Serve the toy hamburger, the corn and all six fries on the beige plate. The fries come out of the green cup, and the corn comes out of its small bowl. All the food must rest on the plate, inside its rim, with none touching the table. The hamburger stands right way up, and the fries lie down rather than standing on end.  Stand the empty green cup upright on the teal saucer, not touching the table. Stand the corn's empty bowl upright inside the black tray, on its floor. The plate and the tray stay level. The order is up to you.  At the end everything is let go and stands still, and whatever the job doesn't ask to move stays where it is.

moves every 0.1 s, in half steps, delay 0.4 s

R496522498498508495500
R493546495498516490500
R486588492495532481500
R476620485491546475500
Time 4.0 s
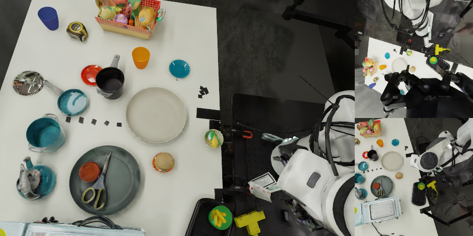C566 R576623268513595529524525406087e676559293

R468648484487558468500
R465662481484562465500
R466664479483566464500
R466662477482566466500
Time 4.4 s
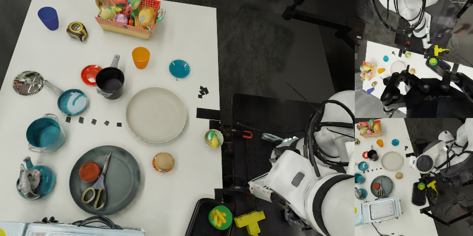C566 R576630267520594527518523404087e672558292

R466656477479566467500
R466652477478566469500
R466648479478566471500
R466646479477566473500
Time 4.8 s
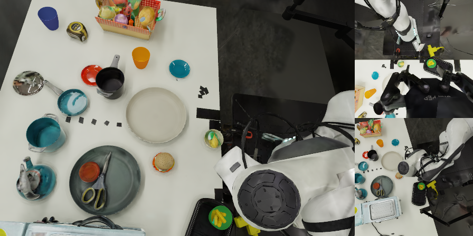C566 R572653265541591511493515401087e653553290

R467644480476564475500
R467642481475564476500
R472640479476560479500
R475636476476556481500
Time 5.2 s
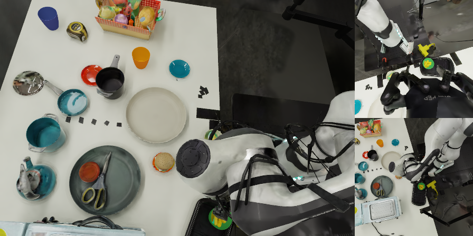C566 R568677262553583486464507407087e629553292

R489610474481538488500
R502586470486524492500
R499548478493512497500
R494520484496506500500
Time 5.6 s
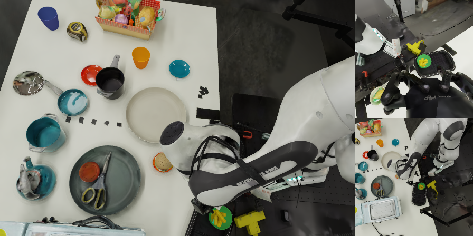C566 R564698259554574459438502422087e608558297

R488502488
R484494491
R486494492
R490496493
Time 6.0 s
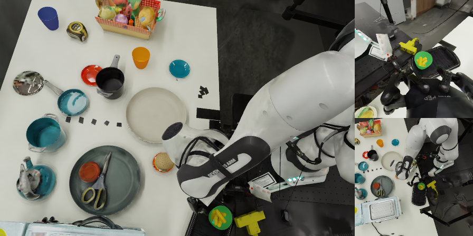C566 R566712257552568448428502430087e596565300

R494496498
hold
hold
hold
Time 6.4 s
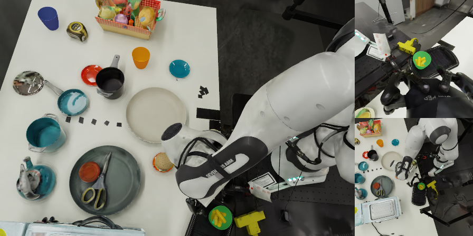C566 R565712256551568447428501431087e595566300

hold
R508514492
R513530484
R525548472
R536566461
R543570460
R546568459
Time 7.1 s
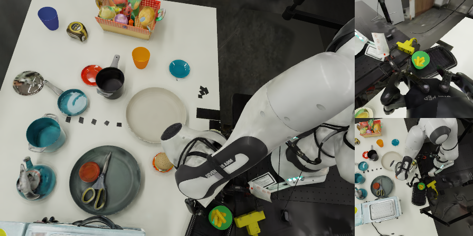C566 R564712255550568447427500431087e594566300

R538558466
R533548473
R522532483
R515520491
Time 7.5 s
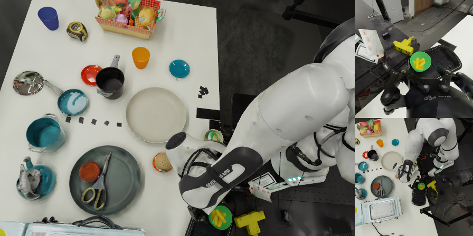C566 R568719250550569447427500432087e591569298

R508512497
R507508499
R507508499
R504506500
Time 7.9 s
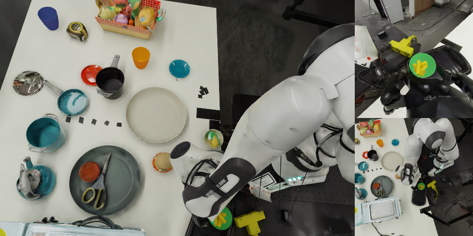C566 R572724246550568447427500431087e587572297

R504504500
hold
hold
hold
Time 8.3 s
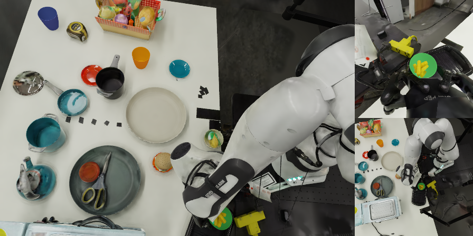C566 R572725246550568447427500431087e586573297

hold
R499500502500500500460
R499500502500500500460
R500500500500500500460
R500500500500500500460
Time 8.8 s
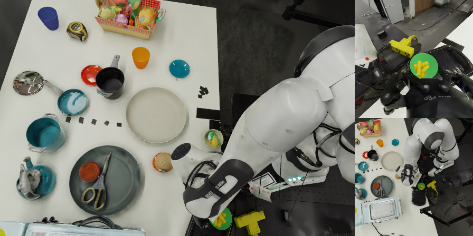C566 R573726245551568447427500431087e586573297

R499500502500500500460
R499500502500500500460
R500476500
R500450500
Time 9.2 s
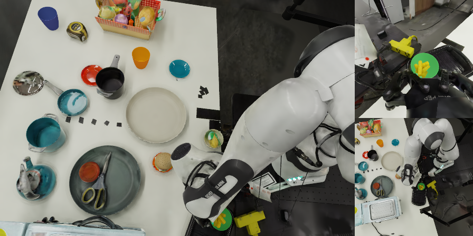C566 R573726245551568447427500431075e586573297

R497414507501502503490
R496380514504506502490
R482378553514520508490
R469390593522534514490
R457416636533550519490
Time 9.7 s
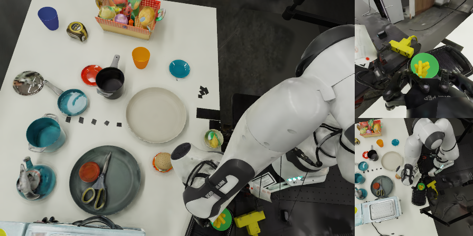C566 R572724245550568447428500431075e588571297

R452436662539560521490
R448458673544566519490
R446470673547566518490
R444482672549566512490
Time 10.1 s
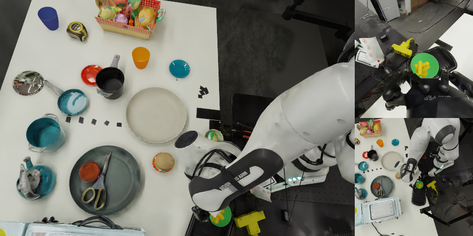C566 R567711252541574447422498437075e601562297

R444490672551566509490
R442496671550566504490
R440504670549566502490
R440510666547564496490
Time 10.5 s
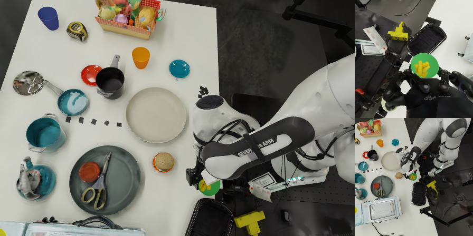C566 R556707277515588455406498465075e616555298

R438518661546562494490
R432530658543562490490
R428540658544562488490
R424550661543562486490
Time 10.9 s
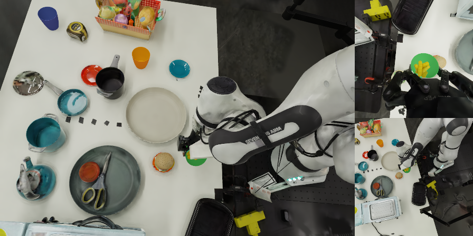C566 R547707303500597477400499496075e619555300

R420560662542562483490
R431568631549552477490
R443574604555540469490
R455570564557526468490
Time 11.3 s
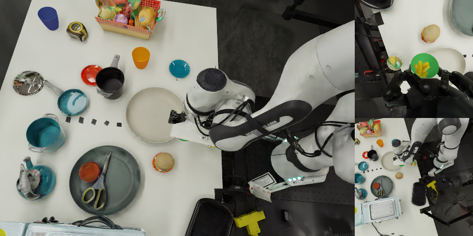C566 R539709326500600501403500526075e612557305

R465560537559514469490
R470542524556508472490
R473524523552506474490
R469508526547504477490
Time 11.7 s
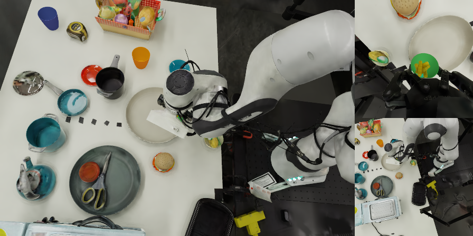C566 R531718344515596523413502549075e594567306

R468498530544502479490
R463494530539502484490
R461492529537502485490
R459490530534500486490
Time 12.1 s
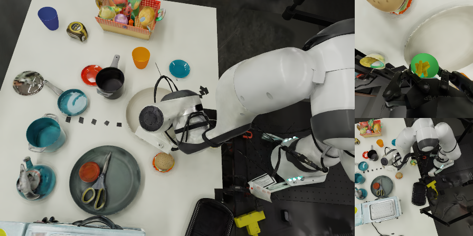C566 R529725342528587541414503551075e583576298

R457488529533500488490
R454488530533500490490
R454486532533500490490
R455486535533500490490
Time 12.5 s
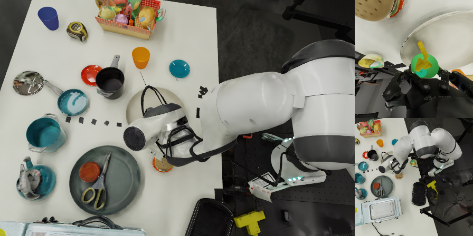C566 R526725342535577553415503552075e577583293

R454486537533500488490
R454486541533500488490
R455486544533500490490
R458484547531500489490
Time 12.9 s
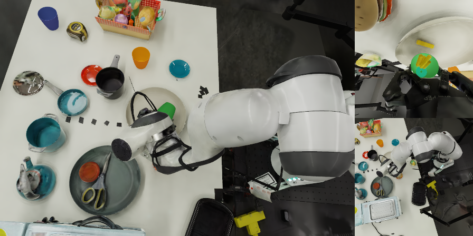C566 R521724343540569560415503552075e573589289

R462482549531500489490
R470478559532498487490e475568483
R479474565532498486490e478564484
R492472569530496487490
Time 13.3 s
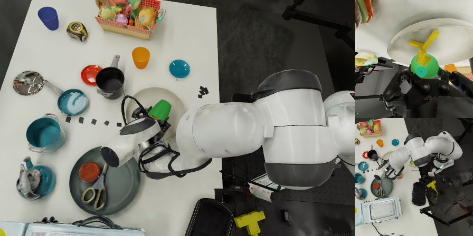C566 R517724346544560567415503553075e569597286

R501470568525496487490
R501472553519496491490
R495474537514496493490
R491476522511496496490
